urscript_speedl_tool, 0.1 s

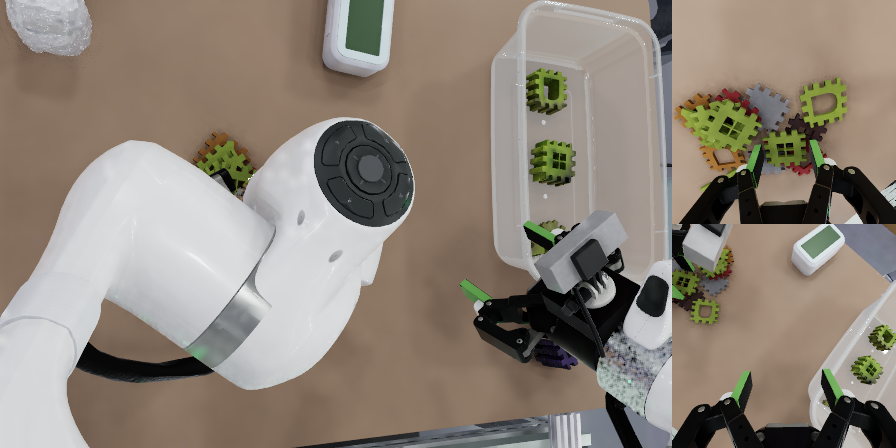R 414 594 28, -21 86 47, 73 -18 66, 88. L 150 701 34, -3 99 -10, 52 -7 -85, 62. Camera 721, 36 93 9, 93 -36 0

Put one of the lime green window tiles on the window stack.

speedl(in_tool([0.000, 0.000, 0.000, 0.00, 0.00, 0.00]), a=5) # right
rq_move(4) # right
speedl(in_tool([0.000, 0.000, 0.000, 0.00, 0.00, 0.00]), a=5) # left
rq_move(85) # left
